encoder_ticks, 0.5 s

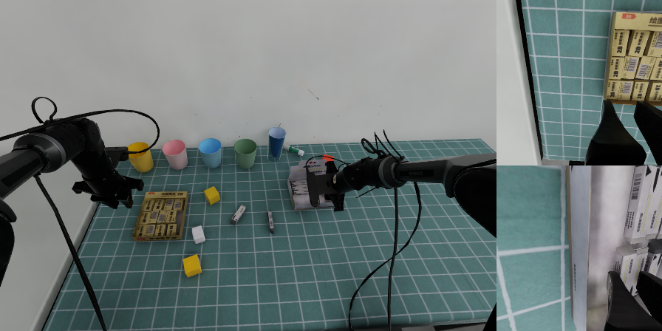R joints 14 117 -63 -10 15 -72, 430 -210 21, 42 3 -91, 90 6 42, 24. L joints 8 100 -74 1 66 5, 336 352 122, 1 1 -100, 4 -100 -1, 28. Camera 25 49 603, 66 -3 -75, -3 -100 1
2204,3374,1334,1929,2215,1234,24,2141,3182,1202,2062,2802,2103,28

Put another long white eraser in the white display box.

2202,3360,1329,1914,2210,1253,23,2141,3182,1202,2062,2802,2103,27
